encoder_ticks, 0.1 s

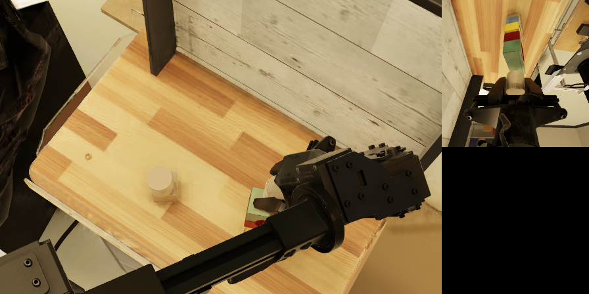R joints -29 6 10 25 94 -132, 268 -68 174, -9 50 -86, -99 -17 0, 28. Camera 84 -123 771, 30 20 -93, 55 -84 0
1722,2122,2163,2330,3117,550,28

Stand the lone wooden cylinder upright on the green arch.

1719,2121,2162,2325,3115,550,0
